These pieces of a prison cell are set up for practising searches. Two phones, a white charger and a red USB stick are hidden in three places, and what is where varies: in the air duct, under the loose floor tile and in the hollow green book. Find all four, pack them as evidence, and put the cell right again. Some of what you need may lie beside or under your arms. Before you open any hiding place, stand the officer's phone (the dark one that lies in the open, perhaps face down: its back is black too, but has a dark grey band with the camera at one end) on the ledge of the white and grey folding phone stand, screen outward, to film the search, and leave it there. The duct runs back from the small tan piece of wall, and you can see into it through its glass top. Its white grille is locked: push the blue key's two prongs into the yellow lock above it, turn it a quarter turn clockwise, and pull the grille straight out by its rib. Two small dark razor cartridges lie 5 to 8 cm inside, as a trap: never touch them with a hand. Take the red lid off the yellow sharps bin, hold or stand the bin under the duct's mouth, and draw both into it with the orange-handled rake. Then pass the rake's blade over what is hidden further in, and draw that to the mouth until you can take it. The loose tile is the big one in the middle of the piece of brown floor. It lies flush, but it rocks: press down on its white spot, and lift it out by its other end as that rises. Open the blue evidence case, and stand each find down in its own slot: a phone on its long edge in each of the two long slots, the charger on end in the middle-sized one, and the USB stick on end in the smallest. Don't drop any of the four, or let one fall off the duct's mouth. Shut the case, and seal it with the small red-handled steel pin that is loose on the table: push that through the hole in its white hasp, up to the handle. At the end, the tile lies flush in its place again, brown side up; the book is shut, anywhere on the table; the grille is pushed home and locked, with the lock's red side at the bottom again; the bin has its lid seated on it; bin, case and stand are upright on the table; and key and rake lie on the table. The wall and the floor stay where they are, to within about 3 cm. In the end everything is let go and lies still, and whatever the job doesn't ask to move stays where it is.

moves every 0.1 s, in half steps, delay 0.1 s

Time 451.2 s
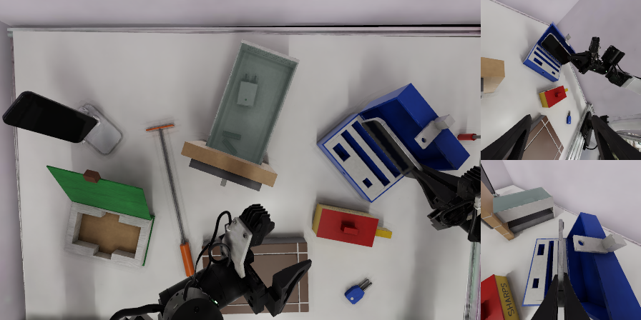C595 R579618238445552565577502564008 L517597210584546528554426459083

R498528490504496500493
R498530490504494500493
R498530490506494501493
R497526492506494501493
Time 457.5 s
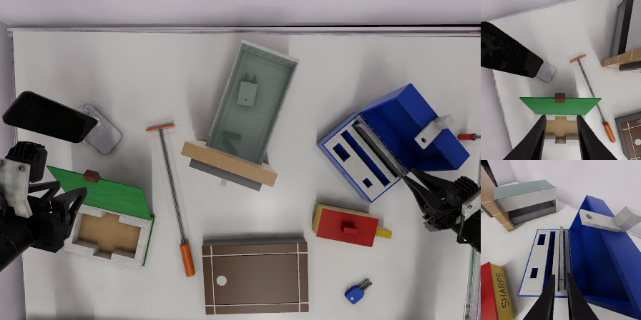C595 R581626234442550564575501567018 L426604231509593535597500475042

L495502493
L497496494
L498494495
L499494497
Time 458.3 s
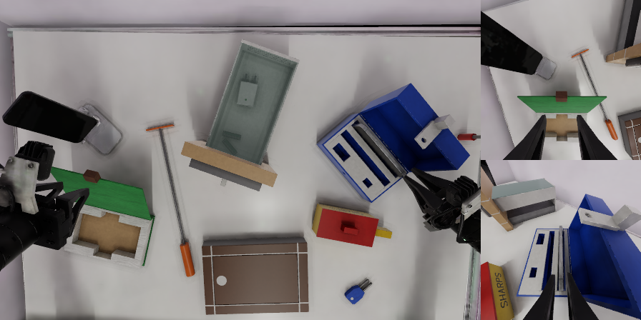C595 R582626234443550565575501566018 L425604230508594532597500475042

L502496501
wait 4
L503518508
L502534513
L502548517
L502558514
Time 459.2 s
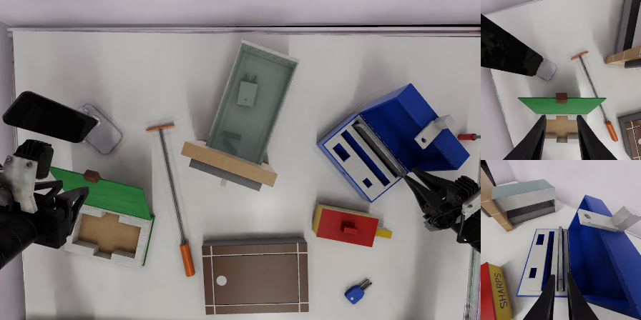C595 R582626234443550565575500566018 L426605231508594533597500475042

L502556514
L502552514502498501500
L502548514
L501546512
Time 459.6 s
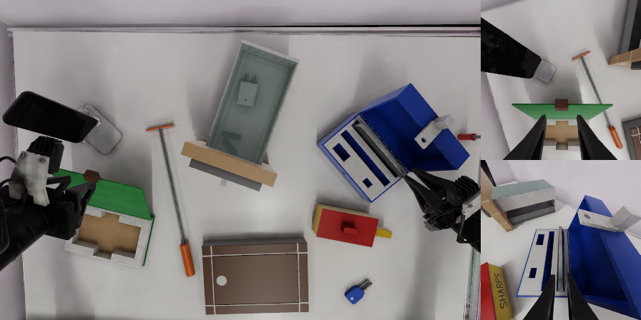C595 R582626234443550565575500566018 L426610232508594534597500475042

L502540513
L502542513
L502546510
L500542504
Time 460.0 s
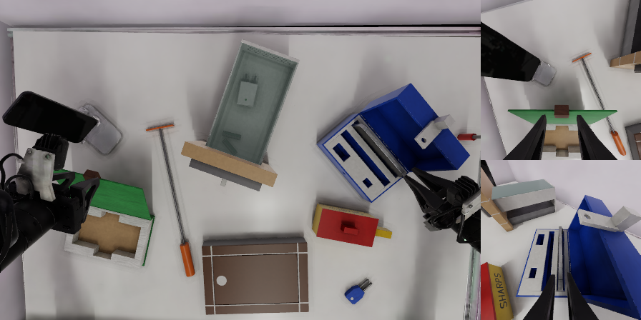C595 R582626234443550565575500566018 L426612234509593535597501475042

L499536502
L499530502497498501495
L499528502497498501495
L500528500496498500494
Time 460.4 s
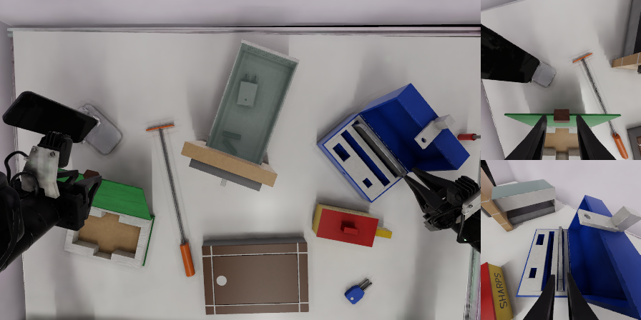C595 R582626234443550565575500566018 L426614234509593535597501475038

L498526499495498502494
L498516499497500501494
L498506499500500500494
L500498500500500500494
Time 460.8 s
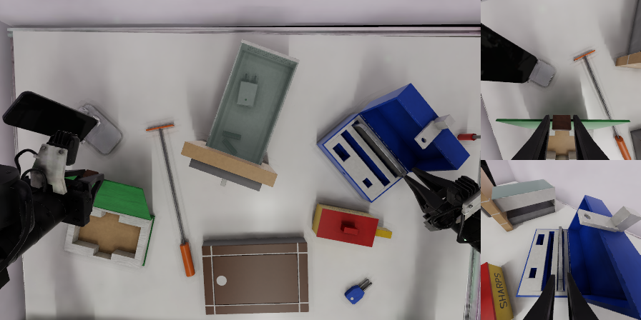C595 R582626234443550565575500566018 L426618234508594533597500475031

L498494499500500500494
L499494497500500500494
L499494497500500500494
L499494497500500500494
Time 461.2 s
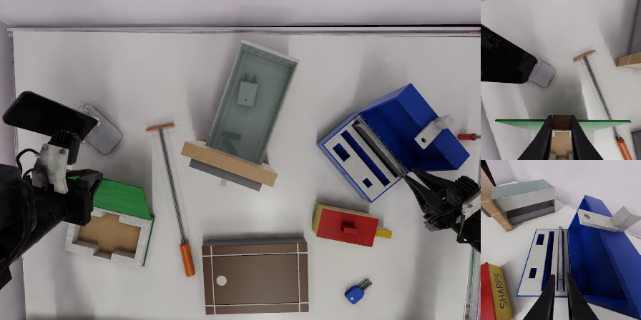C595 R582626234443550565575500566018 L426618235509594534597500474023

L499494497500500500494
L498494499500500500495
L499494497500500500495
L498494499500500500507
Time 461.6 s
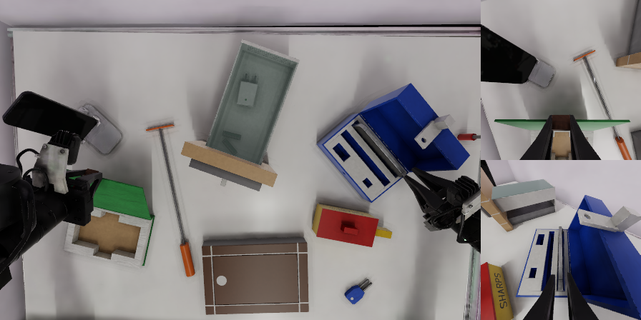C595 R582626234443550565575500566018 L426618235509594534597500474022

L498494499
L498494499
L498494499
L499494497
L499494497
L498494499
L498494499
L498494499
L499494502
L499494502
L499494502
L499494502
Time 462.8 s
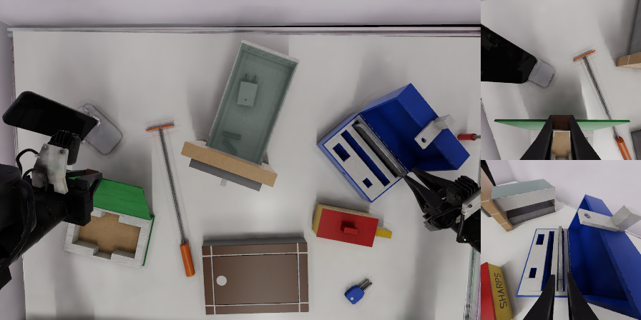C595 R582626234443550565575500566018 L426618234509594533597500475022

L496478482502500501508
L491460461
L484448435
L481440416
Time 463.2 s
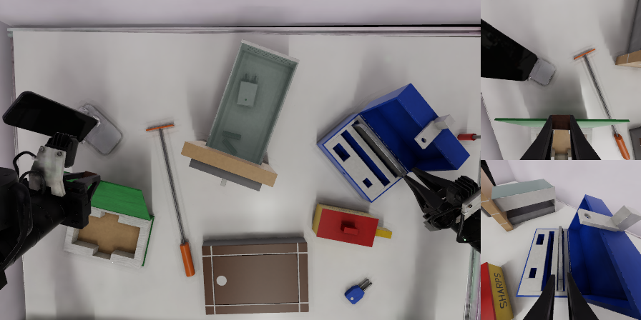C595 R582626234443550565575500566018 L425614231508594533597500476022

L483452424
L483468424
L485482425
L486494427
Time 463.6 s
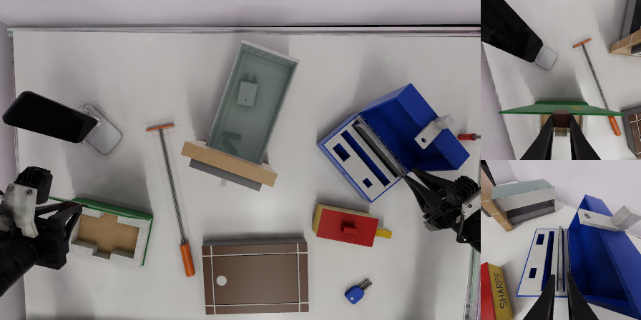C595 R582626234443550565575500566018 L422607218508594533597500477022

L486498423
L487508421
L489514426
L489524426
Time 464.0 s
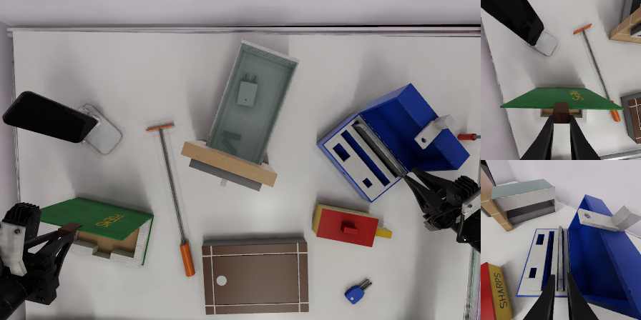C595 R582626234443550565575500566018 L419605205508594533597500477022

L488534428
L489538434
L490550432497504501500
L491558435
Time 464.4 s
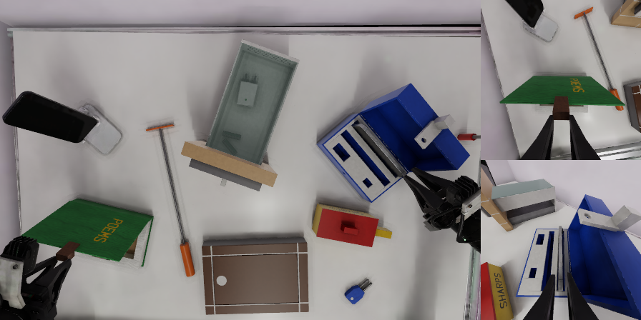C595 R582626234443550565575500566018 L416607195508593535597501477022

L491562439
L491576439495504502500
L493584444496504500500
L494584452496506500500
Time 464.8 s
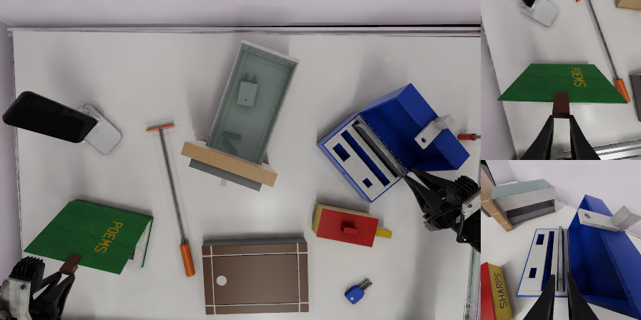C595 R582626234443550565575500566018 L414614184507593535597501477022

L496594460496506500500
L498596470
L499590479
L502588492505506498500
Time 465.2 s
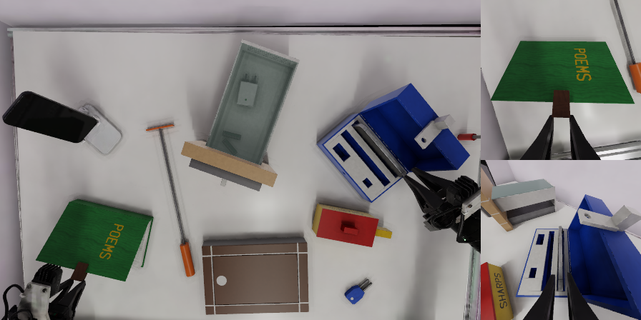C595 R582626234443550565575500566018 L411626175507595530597500477022

L504576505507506499500
L506572510508504497500
L508552515510504498500
L510548521510504498500
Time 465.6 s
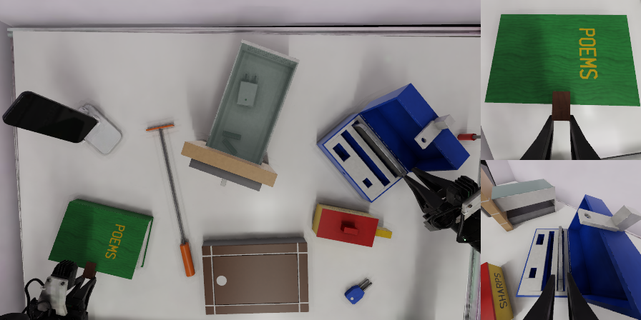C595 R582626234443550565575500566018 L411635173507595530597500477022

L509546523508506497500
L510548523508506497500
L511538522508506497500
L510532523510504498500
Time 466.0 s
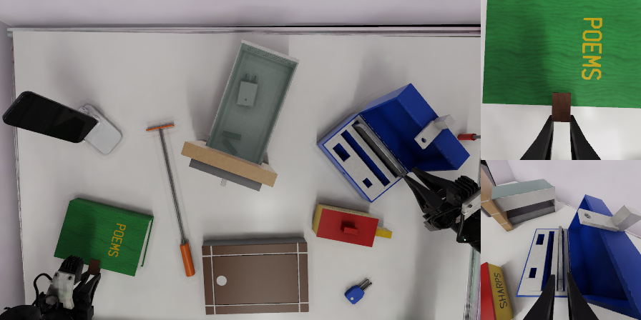C595 R582626234443550565575500566018 L411639173507595529597500477022

L510530523510504498500
L510534523510504498500
L510536523510504498500
L511536522510504498500
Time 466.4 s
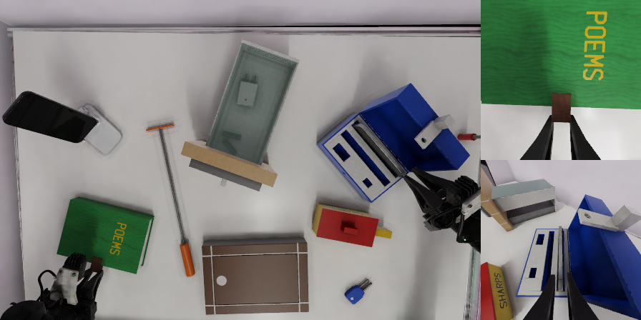C595 R582626234443550565575500566018 L411642173507595530597500477022

L511530522508504497500
L510522519508504497500
L510518519508504497500
L510516519508504497500
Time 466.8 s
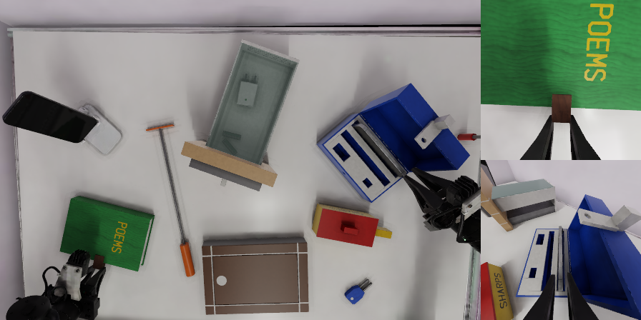C595 R582626234443550565575500566018 L411644174507595529597500477022

L510516519510504498500
L510516519510504498500
L509512518510504498500
L507510517508504497500
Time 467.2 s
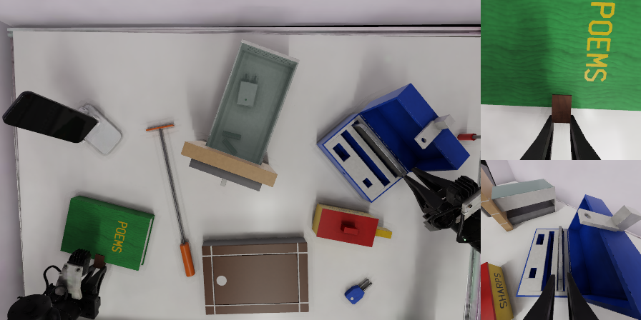C595 R582626234443550565575500566018 L411644174507595530597500477022

L508510515507504499500
L506510514507504499500
L506510514507504499500
L506510514507502499500
L506510514507502499500
L506510514507502499500
L506510514507502499500
L506510514507502499500
L506510514507502499500
L506510514507502499500
R495476475491498504500 L506510514507502499520
R495454450481498510500 L506510514507502499520
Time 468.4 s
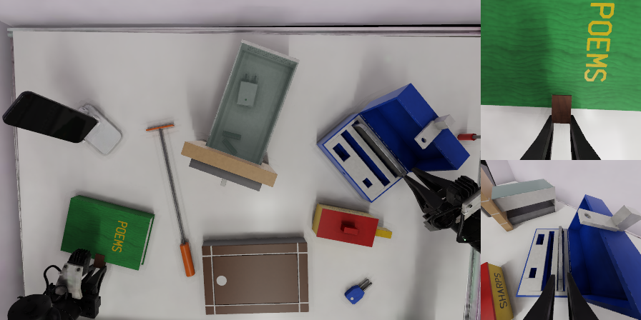C595 R582626234443550565575501566018 L411644175507595531597500477027

R480428408465496520500 L506508510505502498515
R469400378454496528500 L504506502
R448416362441496535506 L503472490
R433450355431496538506 L502442479497504501500
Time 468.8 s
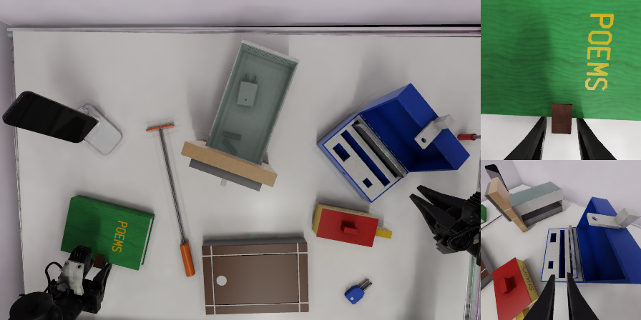C595 R579614222437553557573516566019 L411645177508594534597501477041

R420498359421496540507 L543416473497524501495
R407524362415494542500 L584398476497544501495
R399534364417494543500 L621410475495562502495
R397528372420496542500 L626432466489566503495
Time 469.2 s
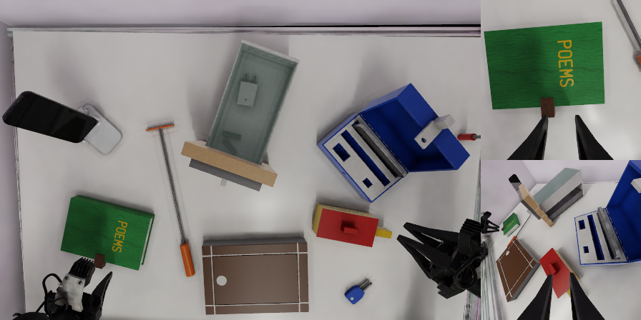C595 R569616204426558535566551555025 L423632176515592536591501459037

R400524380424498542505 L624452465488566505495
R398518388429498542505 L623462467489566508495
R401516396431498541506 L627464473492568507495
R402510406436498541500 L629462477494570503495
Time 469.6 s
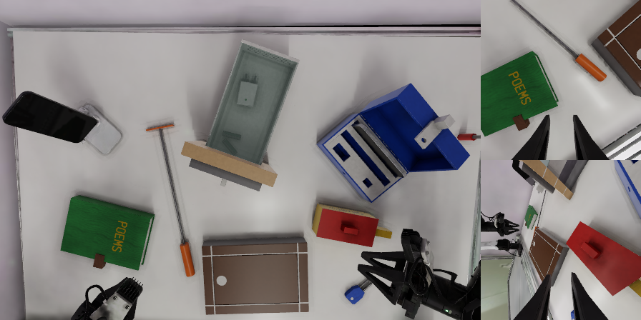C595 R554625186417554513555578531031 L444626173523593527571503430030

R411500420443500540500 L631466478495570502495
R421496427448500539500 L631470478495572502495
R428492447459500531500 L630478475495574502495
R430490461468500526500 L627482476495574502495
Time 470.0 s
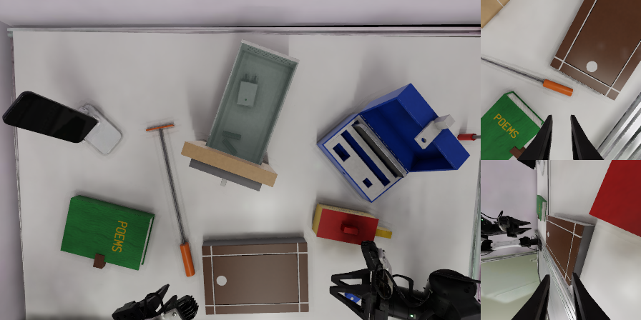C595 R543628172409542500542591507032 L466623172530594518543504410024

R437486483482500518500 L612490475495568502495
R446488495491500513500 L601496476493562501495
R464486504497502510500 L570516478493548501495
R479488505501502507500 L547532479493536501495
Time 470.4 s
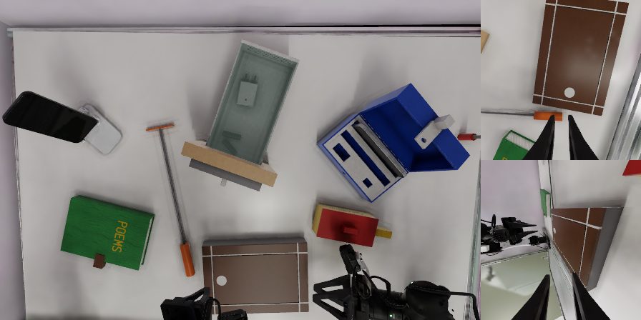C595 R535628170407535496535594499032 L483624171533594508514504401017

R487492502 L521534482493524501495
R491494500 L514528487495514497495
R492498498 L508514489496510495495
R493500496 L505508487495506497495
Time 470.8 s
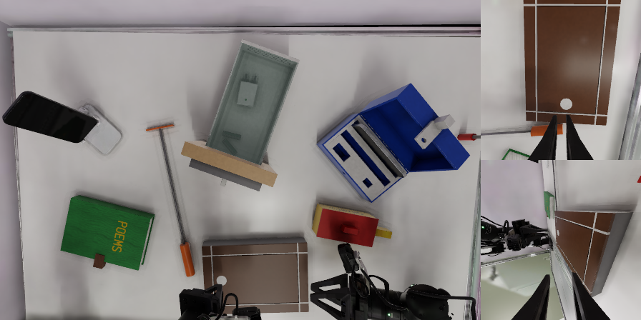C595 R535627171406533498533594499032 L485629170533594505506503400010

R496502495 L503502486494506499495
R496502498 L502500488494504499495
L500500487494504499500
L501500485494504499500
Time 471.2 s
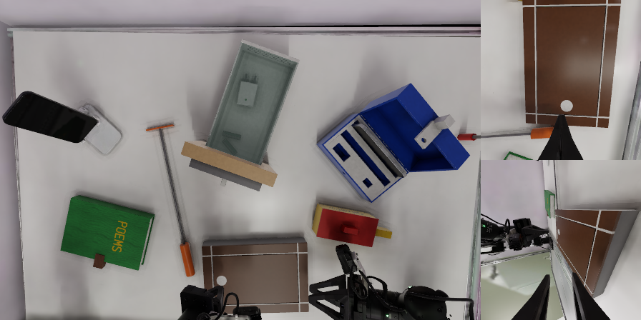C595 R534627170406533497533594499032 L485629171534594505505504400000

L500500487493504501500
L499502488
L497502494
L496500495
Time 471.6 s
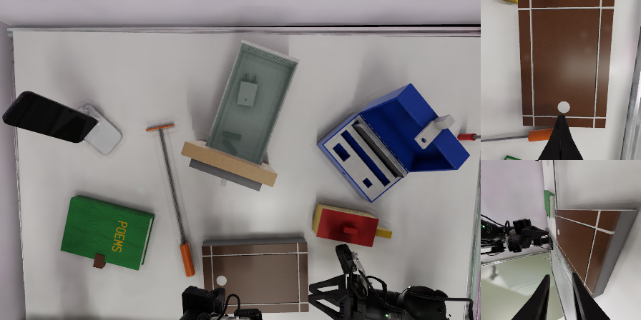C595 R534627170406534497534594499032 L486630169534594502504501400000

L496498498
L497496501
L501496503
L503494504
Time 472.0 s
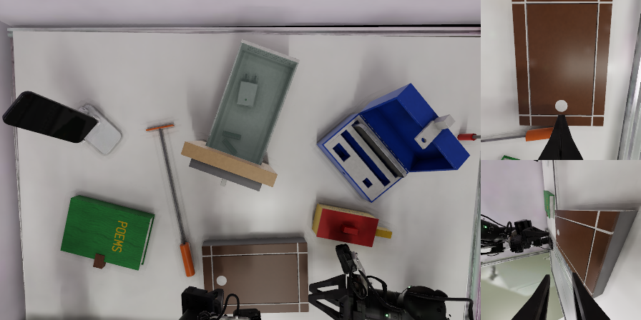C595 R534627170406534497534594499032 L485630168533594501503500400000

L504494505
L504494505
L503496504
hold
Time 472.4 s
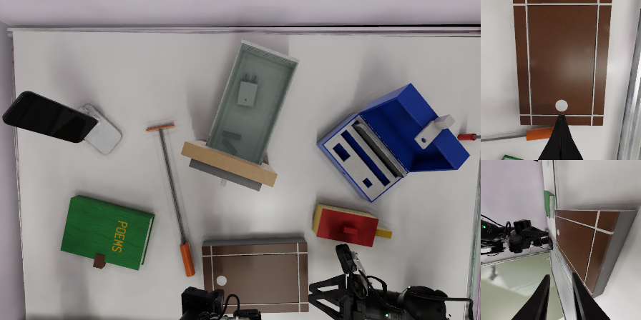C595 R534627170406534497534594499032 L486630169533594501503500400000

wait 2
L502520501
L502536501
L502538501
L500546500503500499500
L499546497
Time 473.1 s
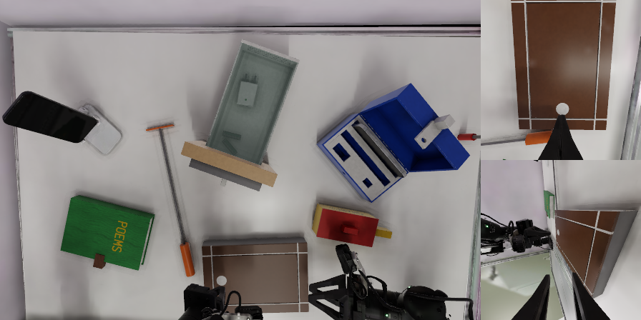C595 R534627170406534497534594499032 L486633169533594501503500400000

L501544498
L500540500
L500534500
L500532500
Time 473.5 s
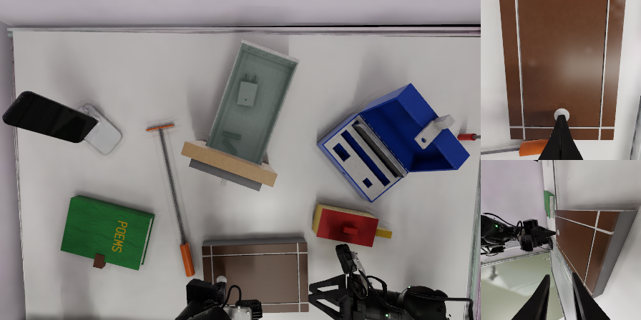C595 R534627170406534497534594499032 L486637169533594501503500400000

L500528500
L498532499
L496532498
L495532497
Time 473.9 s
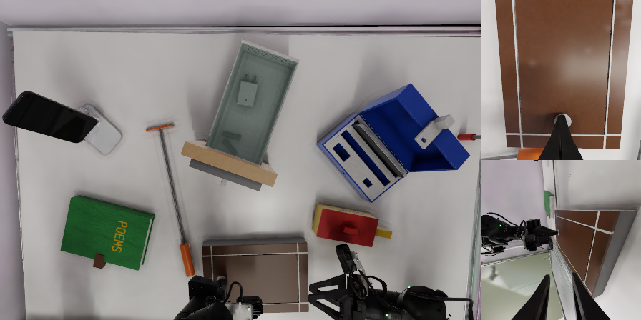C595 R534627170406534497534594499032 L487639169534594502503501400000

L493528496
L491528495
L489528494
L489526494
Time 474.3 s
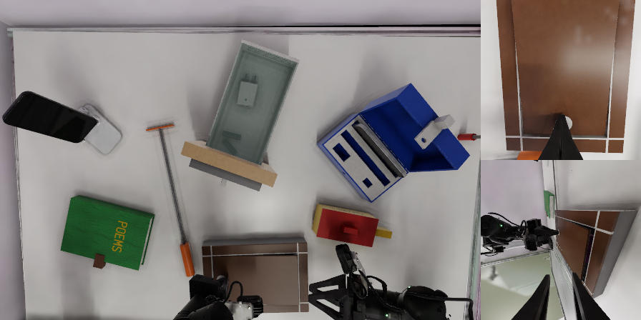C595 R534627170406534497534594499032 L487640169535594502503501400000

L489526494
L489526494
L491524495
L491518495
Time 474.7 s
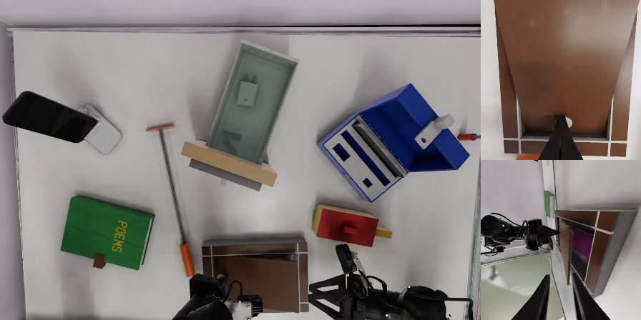C595 R534627170406534497534594499032 L487641169536593503503502400000

L491514495
L491514495
L491514495
L491514495
L491514495
L491514495
L491514495
L491514495
L491514495
L491514495
R485504499 L491514495
R473510500 L491514495
R468510501 L491514495
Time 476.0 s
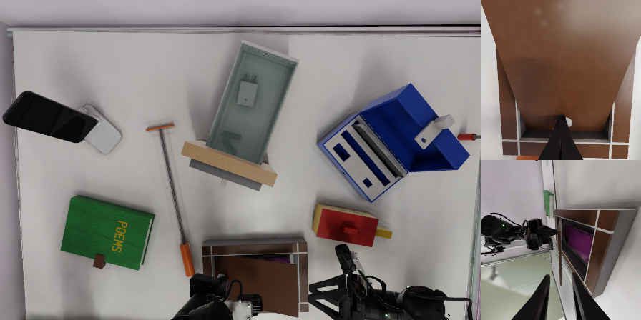C595 R533628169406534495534594498032 L487641169536593503503502400000

R469506508 L491514495
R472498515508502502500 L491514495
R474496516509504505500 L491514495
R477496515507502504500 L491514495
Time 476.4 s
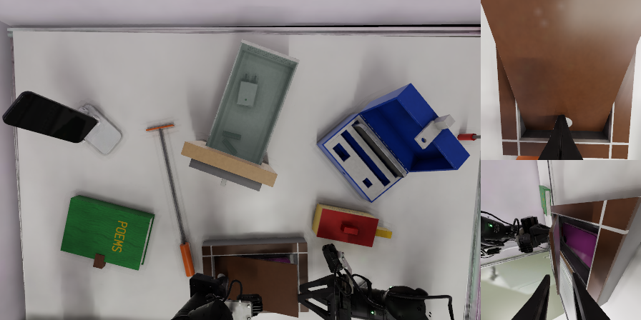C595 R528630168407535494535594497032 L487641169536593503503502400000

R480498512507504504500 L491514495
R480498512507504504500 L491514495
R480496512507504504500 L491514495
R485494512508502502500 L491514495
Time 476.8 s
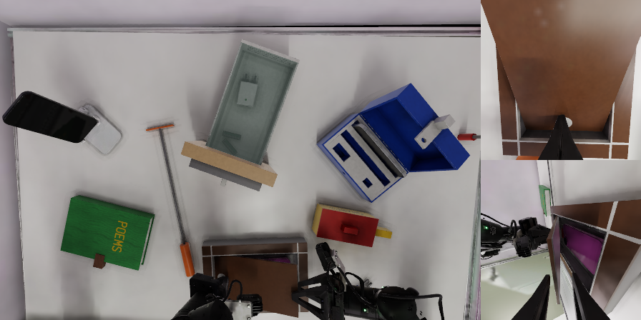C595 R526632168406535493535594496032 L487641169536593503503502400000

R489492512510502503500 L491514495
R494490512510504503500 L491514495
R497492510507504504500 L491514495
R498494508505502503500 L491514495
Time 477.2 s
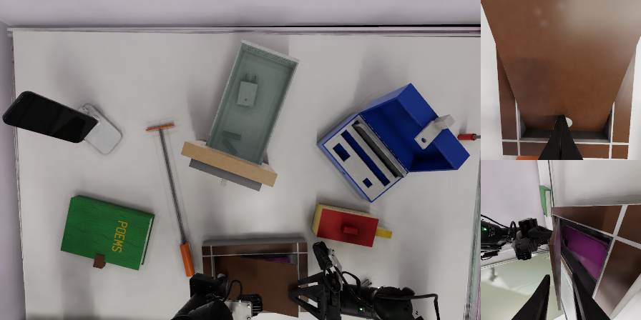C595 R525631169406535494535594497032 L487641169536593503503502400000

R499494506505502503500 L491514495
R499496506 L491514495
R500498504 L491514495
L491514495
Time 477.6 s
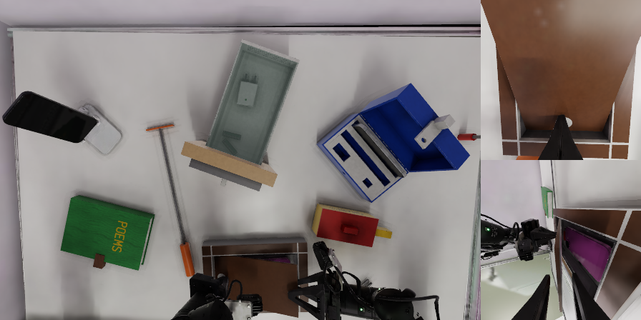C595 R524631170406534495534594499032 L487641169536593503503502400000

L491514495
L491514495
R503504499 L491514495
R502504496 L491514495
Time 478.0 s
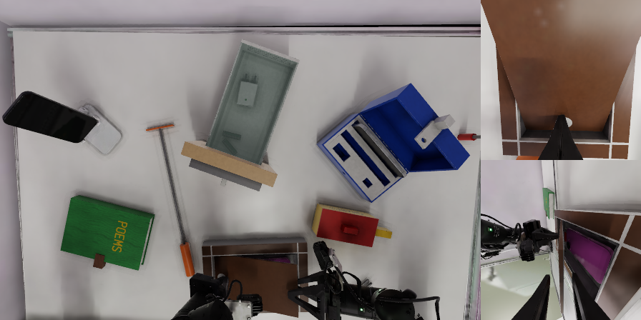C595 R524630170406533496533594499032 L487641169536593503503502400000

R502502496 L491514495
R501502498 L491514495
L491514495
L491514495
R501502498500500500468 L491514495
R501502498500500500468 L491514495
R501502498500500500481 L491514495
L491514495
